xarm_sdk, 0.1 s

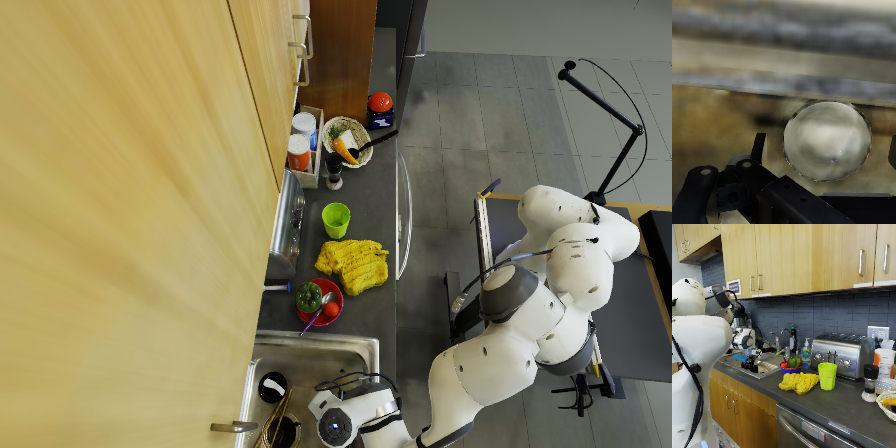R 507 451 40, -9 -2 -100, -7 100 -1, 86. Camera 532 422 1226, 3 -45 -89, -100 -6 -1
arm.set_servo_cartesian([507.5, 450.5, 40.0, -179.3, -5.2, -176.0])
arm.set_gripper_position(850)

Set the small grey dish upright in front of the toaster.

arm.set_servo_cartesian([513.8, 453.7, 26.1, -179.8, -4.0, -175.9])
